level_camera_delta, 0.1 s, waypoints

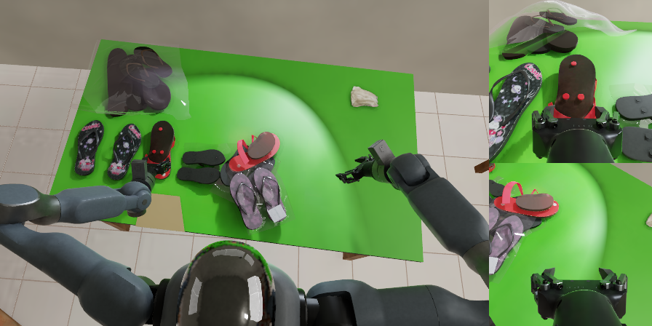R 362 1101 386, -26 90 34, 80 1 60, 88. L -320 1235 473, 3 70 71, 100 0 -4, 77. Camera 1257, 1 94 34, 100 -1 0

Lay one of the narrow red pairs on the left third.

R431508467497507509506 L498473492499500500521
